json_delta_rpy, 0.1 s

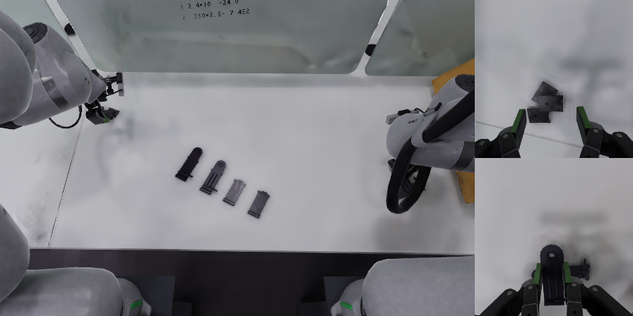R 338 -439 40, -11 -3 -99, 26 -96 0, 30. L 548 416 43, 13 -2 -99, -97 -22 -12, 70. Camera 3 2 849, 43 1 -90, 0 -100 -1

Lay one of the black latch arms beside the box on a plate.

{"right": {"position": {"x": -0.3, "y": 27.0, "z": 4.2}, "rotation": {"roll": 0.1, "pitch": -0.4, "yaw": -1.9}, "grip": 0.00}}
